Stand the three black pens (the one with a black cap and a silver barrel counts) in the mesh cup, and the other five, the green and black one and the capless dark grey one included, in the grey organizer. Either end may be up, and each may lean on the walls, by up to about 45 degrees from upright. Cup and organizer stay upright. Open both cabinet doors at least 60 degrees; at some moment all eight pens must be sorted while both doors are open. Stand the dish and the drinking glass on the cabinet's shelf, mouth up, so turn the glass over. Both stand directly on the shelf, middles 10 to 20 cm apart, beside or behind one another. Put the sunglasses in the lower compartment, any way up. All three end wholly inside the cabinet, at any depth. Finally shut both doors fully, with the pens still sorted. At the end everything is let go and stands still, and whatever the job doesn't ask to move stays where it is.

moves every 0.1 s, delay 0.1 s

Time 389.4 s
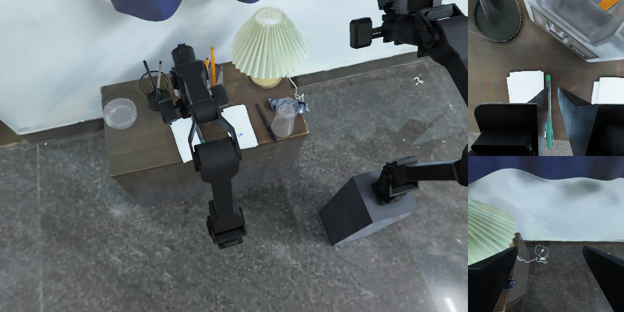C567 R582659410481565573597500525086 L470717377493599515594501535012

hold
hold
hold
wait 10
L500505500497500499500
L500510500495499498500
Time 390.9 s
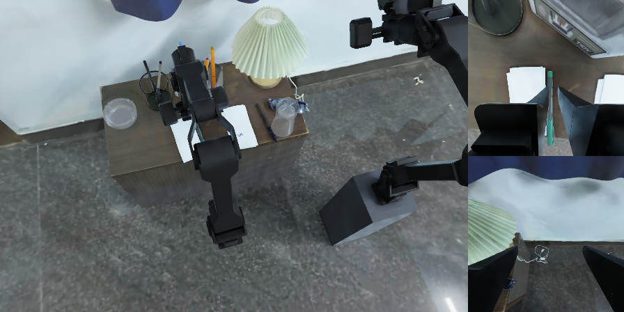C567 R582659410481565573597500525086 L470717377493599515594501534012

L499507500497499499500
L499507500497499499500
L500509501496500499500
L500508501497500499500
L500507501
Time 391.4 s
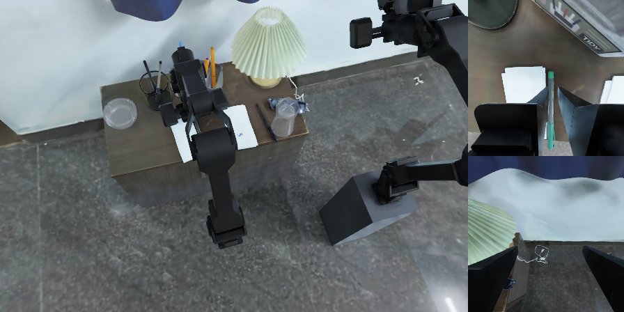C567 R582659410481565573597500525086 L470721377496600508594501535012

L500508501
L500508500
L500507500
L500507501
L500505500
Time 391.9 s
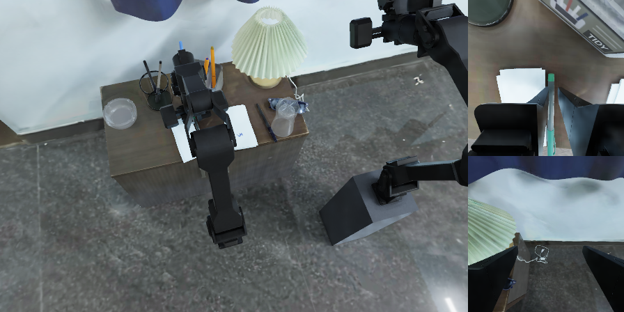C567 R582659410481565573597500525086 L470725378496600508594501535012

L500503500
L500504500
L500504501
L500504500
L500503500
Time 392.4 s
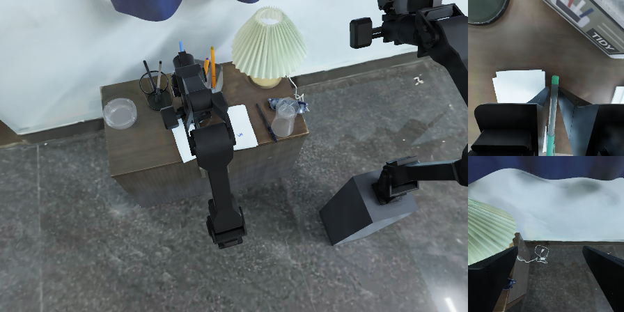C567 R582659410481565573597500525086 L470726378496600508594501535012

hold
L500501499499500500495
L500502500499500499495
L501501500499500499495
L500501499500500500495
L499501500500500500495
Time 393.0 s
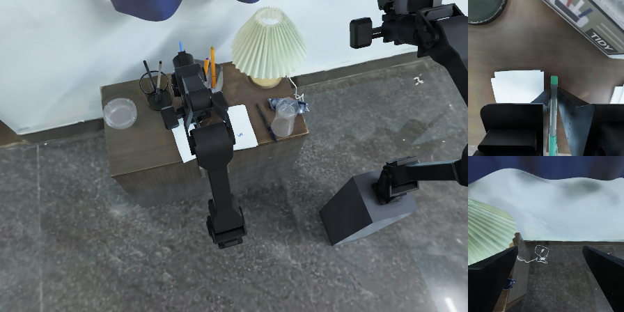C567 R582659410481565573597500525086 L470726378497600508594500535007

L499501500500500500495
L500498500500500500509
L500495499
L500491499
L500487500
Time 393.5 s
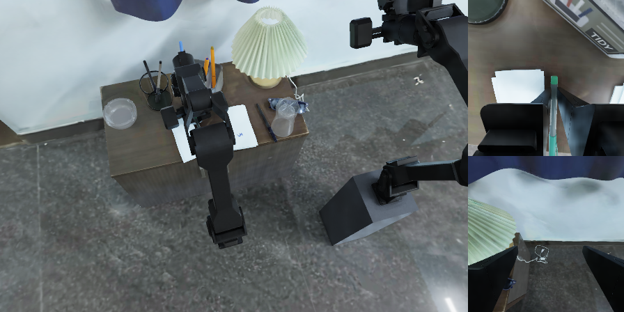C567 R582659410481565573597500525086 L470725378497600508594501535007

L499491500
L499496500
L501500501
L501499500
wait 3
L492477521509503507500
L479421559530507523500
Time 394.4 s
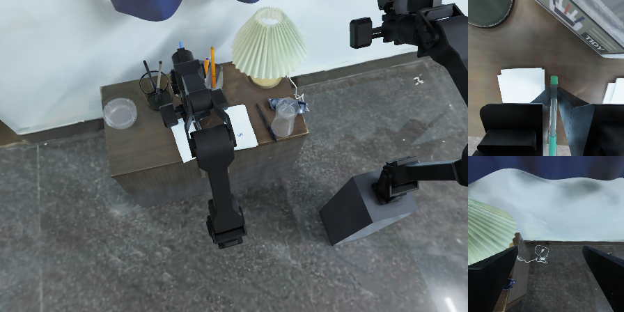C567 R582659410481565573597500525086 L469721380494599511594502534007

L475364578547509535500
L485401548532505523500
L494432522520502514500
L498472507508500506500
L500483505505500503500
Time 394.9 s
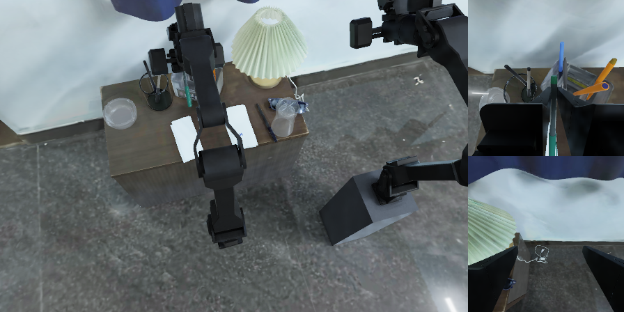C567 R582659410481565573597500525086 L463681401466576555593520531007

hold
hold
hold
hold
L501500502507502503500
L502500504514504505500
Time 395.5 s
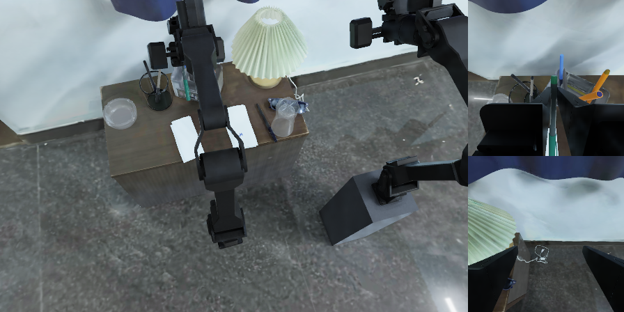C567 R582659410481565573597500525086 L463679402464572559593520531007

L504500505517504506500
L505499506518503505500
L506499506518502504500
L506500505518502503500
L507500504518502502500
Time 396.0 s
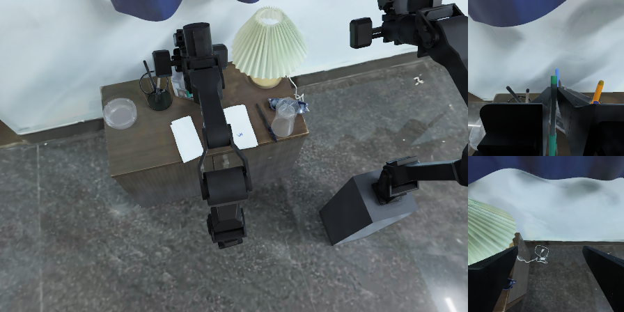C567 R582659410481565573597500525086 L465679405463547580593518532007

L507500504519501501500
L507500504518501500500
L508500504518501499500
L509500504518501498500
L508500503518501497500
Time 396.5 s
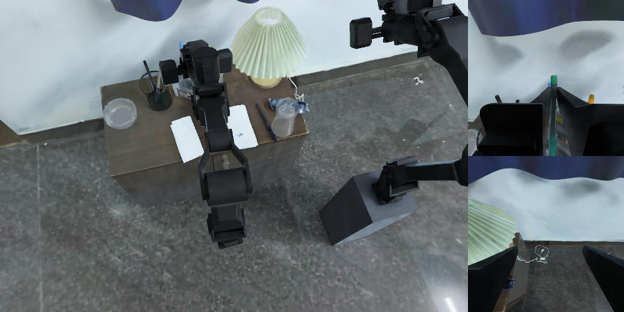C567 R582659410481565573597500525086 L469679406464520591593508535007

L505505501511501498500
L501510500503500499500
L499513499
L500513500
L499513500
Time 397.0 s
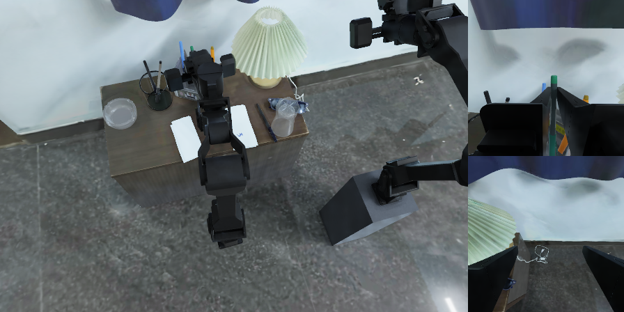C567 R582659410481565573597500525086 L470683406465512593594502535007

L500513500
L500513499
L499513499
L500508499
L500508500
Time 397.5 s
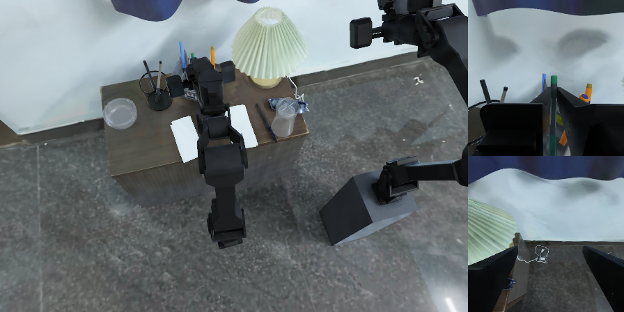C567 R582659410481565573597500525086 L469689406465512593593502535007

L500509500
L500508500
L500508499
L500508499
L501506500
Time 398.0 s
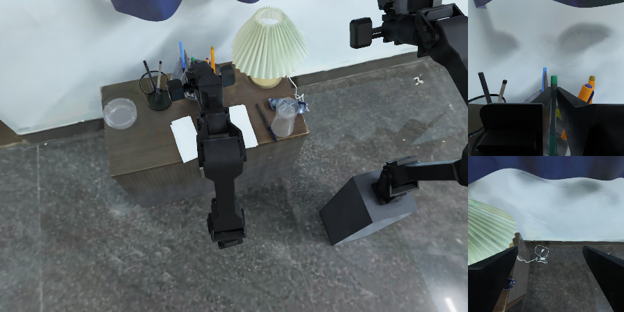C567 R582659410481565573597500525086 L469693406465512593593502535007

L500505500
L500504500
L500504500
L501502500500500500514
L500501500500500500511
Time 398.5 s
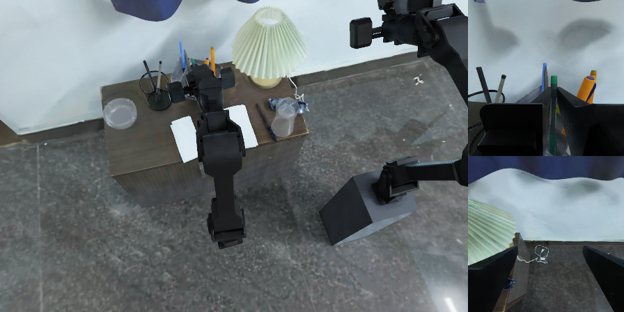C567 R582659410481565573597500525086 L469694406465512593593502535012

L500500500500500500506
L500500500500500500495
L500500500500500500505
hold
hold
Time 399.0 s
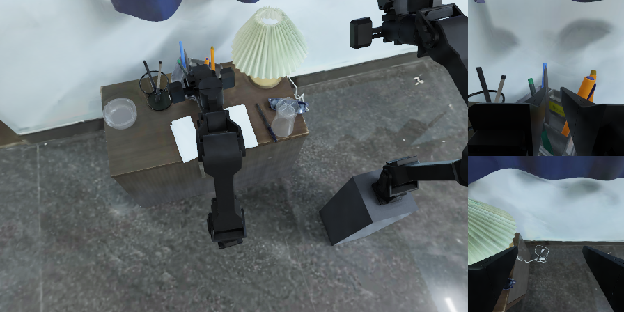C567 R582659410481565573597500525086 L469694406465512593594502535018

hold
L501500498
L502499496
L502499495
L502499496
L501499495
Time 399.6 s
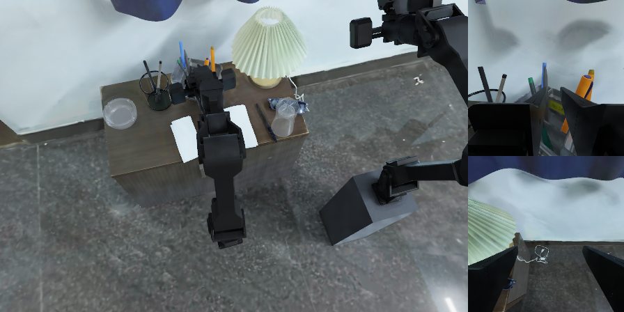C567 R582659410481565573597500525086 L470694404465512593594502535018

L501499496
L501499496
L502498496
L502499497
L501496497500500500511
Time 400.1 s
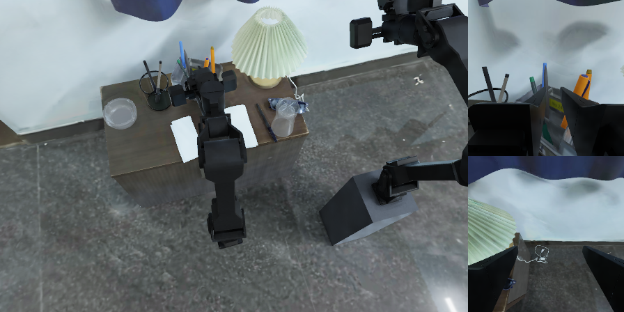C567 R582659410481565573597500525086 L471693403465512593594502535018

L501493497500500500511
L500495498500500500507
hold
hold
hold
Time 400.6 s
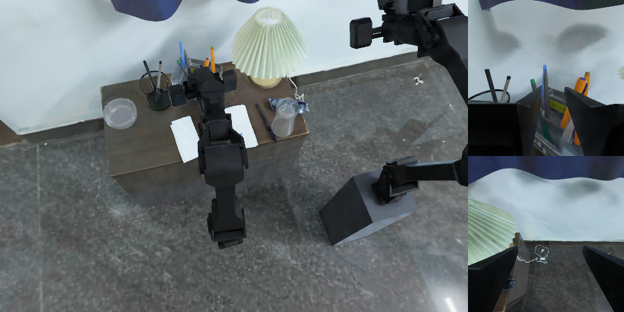C567 R582659410481565573597500525086 L471692402465512593594503535030

L501500498
L503501496498501499500
L503504492496501499500
L505506488494501498500
L508508484491501498500
L509510479489502498500
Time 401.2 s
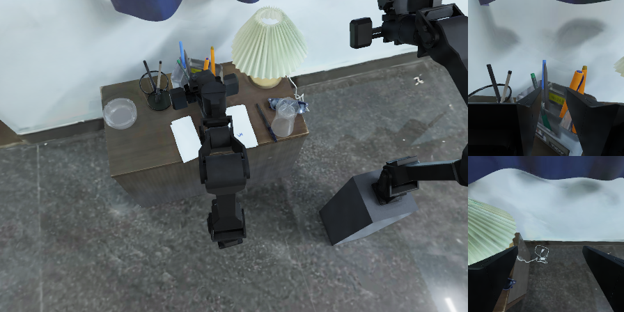C567 R582659410481565573597500525086 L473693398466519592594504534030

L510514474488502497500
L509516470487502497500
L511518466486502497500
L511521463486502497500
L512524460485502497500
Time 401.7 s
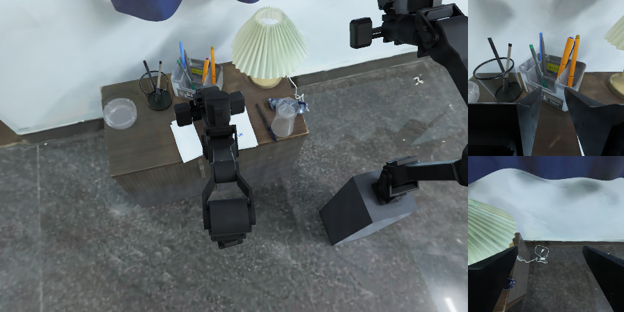C567 R582659410481565573597500525086 L478701382472542586596507528030

L510525459485502497500
L511527457485502497500
L509526458485501497500
L508526459486501497500
L507525462487501498500
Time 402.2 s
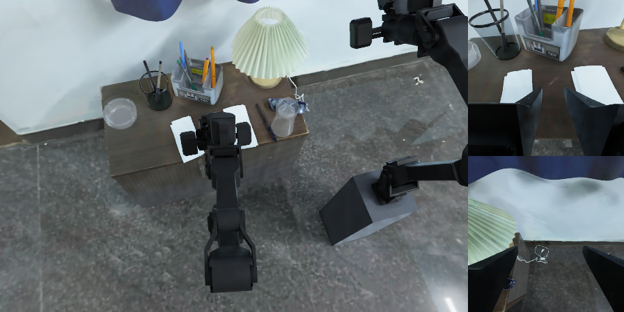C567 R582659410481565573597500525086 L483712363476562575597508524030

L507522465489501498500
L505520470490501498500
L504516476492501499500
L503512482494501499500
L502507489497500499500
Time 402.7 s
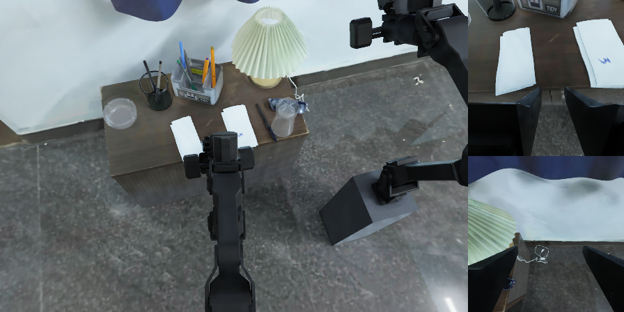C567 R582659410481565573597500525086 L486722347479575563597510521030

L500503496
hold
hold
hold
hold
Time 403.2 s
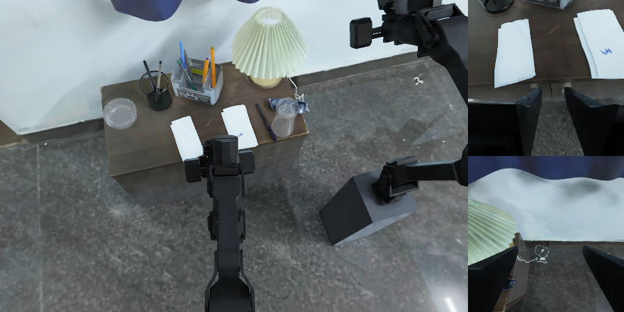C567 R582659410481565573597500525086 L486723346479576562597510521030

L501501500499500500500
L505507500496500498500
L510514501494499495500
L514521500491498493500
L517525498489498492500
L517526496489498493500
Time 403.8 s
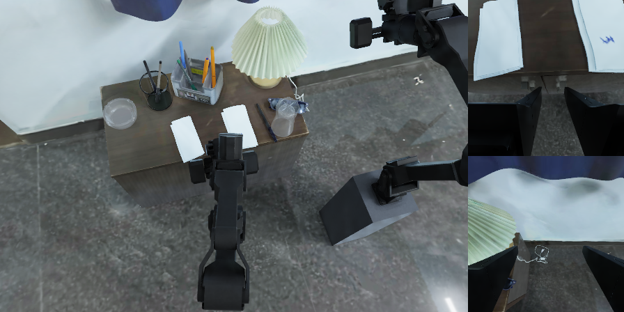C567 R582659410481565573597500525086 L491730346485584552597505522030

L515525495489498494500
L512521495491498496500
L507513496494499498500
L503505498
hold
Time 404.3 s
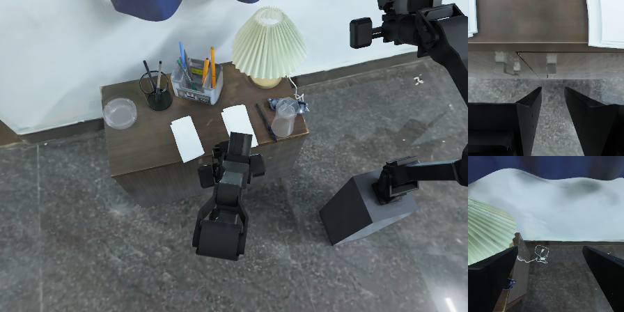C567 R582659410481565573597500525086 L496739344489591541597501524030

hold
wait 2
L499503505502500500500
L498507509504500501500
L497509511505499501500
L497509511505499501500
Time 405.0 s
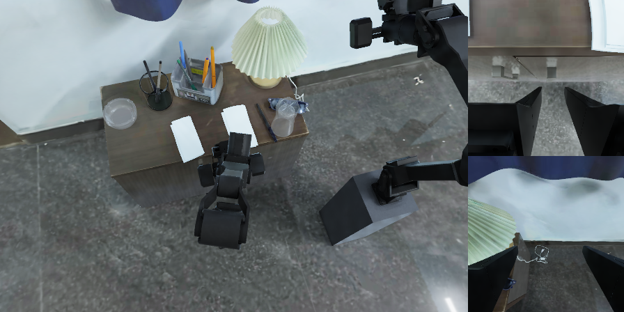C567 R582659410481565573597500525086 L495741347488589544597501524030

L497509510504500501500
L497509509503500501500
L497510506
L498510505
L499506502500500500495
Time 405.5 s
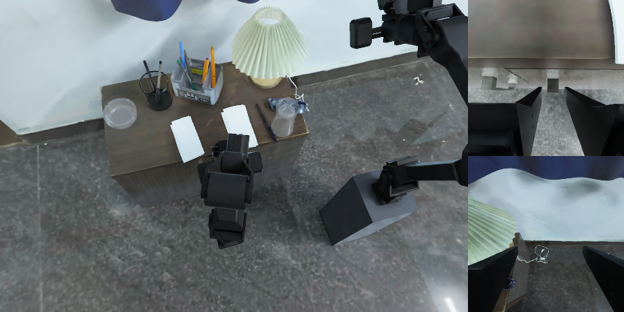C567 R582659410481565573597500525086 L494745350487587548597501525030

L500502501500500500495
L500500500500500500490
L500500499500500500490
L500500500500500500490
L501500500500501500494
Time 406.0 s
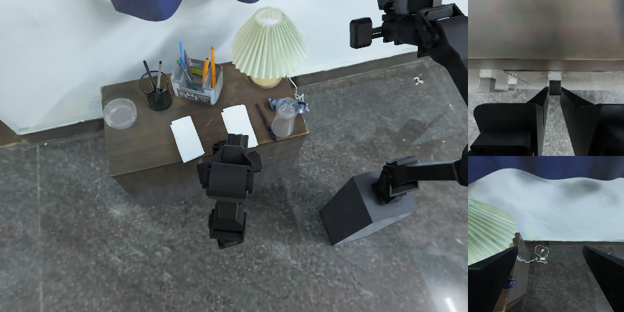C567 R582659410481565573597500525086 L493746351486587548597501525013

L501500500500500500495
L500500500500500500495
L501500498499499500505
L503500495498498499500
L504500490496496499500
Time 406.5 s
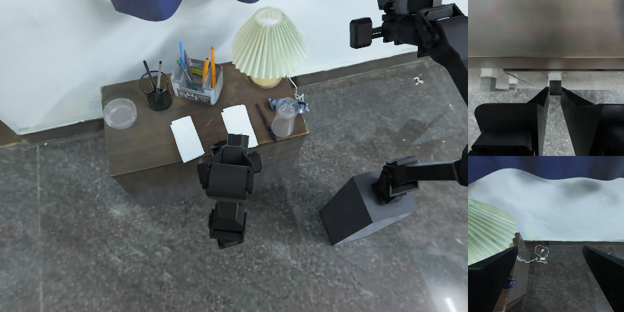C567 R582659410481565573597500525086 L494746350485587546596502526012

L505500488496494498500
L506500487495494498500
L506501486495494498500
L504500492497496498500
L504501491497496498500
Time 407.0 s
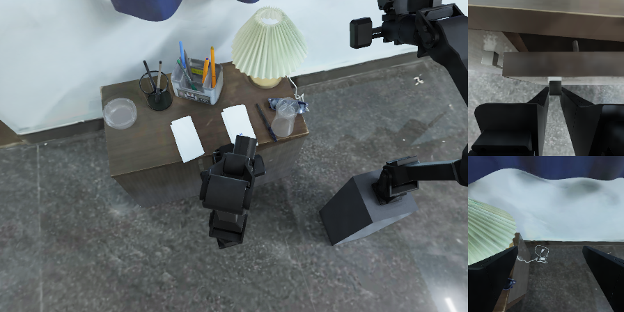C567 R582659410481565573597500525086 L496746344483591538593502535012

L506500489496495498500
L505500492497496499500
L505501491496496498500
L506500489496495498500
L505500492497496498500
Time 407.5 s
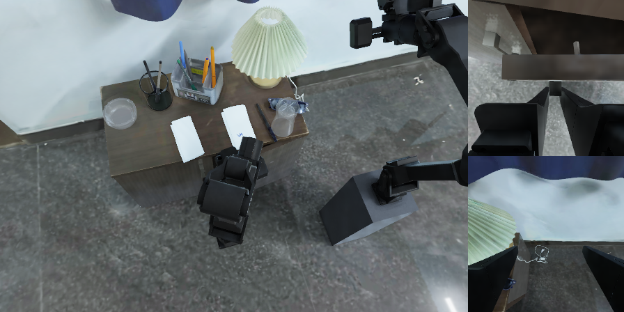C567 R582659410481565573597500525086 L498746340483593532591502542012

L505500492497496498500
L506501489496494498500
L506500492497496498500
L505500492497496498500
L507501490496495497500
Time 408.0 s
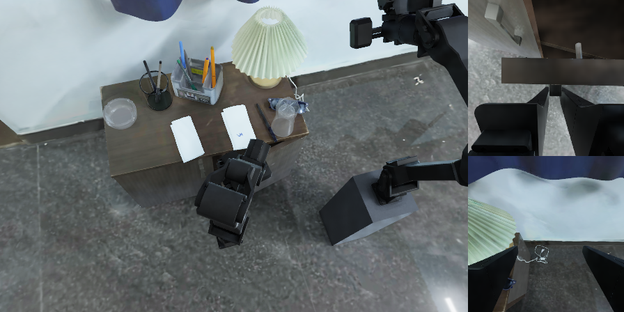C567 R582659410481565573597500525086 L500746336483595526588502548012

L505501493497496498516
L502500498499499499516
L500500500500501500512
hold
hold
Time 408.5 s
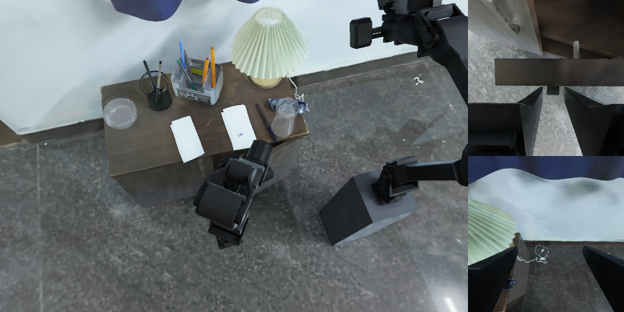C567 R582659410481565573597500525086 L502746334486596523586501551027

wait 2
L500494500
L501489499
L501487499
L500487500
L501486500498504499495
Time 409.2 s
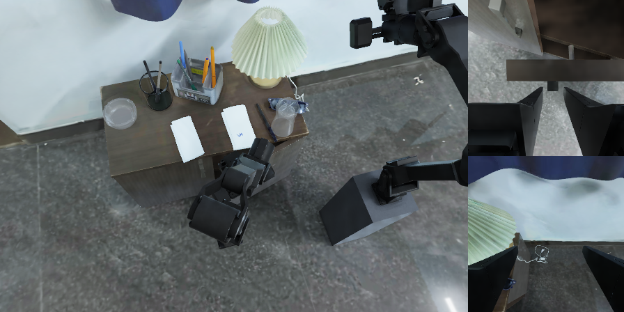C567 R582659410481565573597500525086 L502742334485596523586501551027

L501487500496507499495
L501487500496510499490
L500486500496510499491
L500486499495511499490
L500487500495511499496
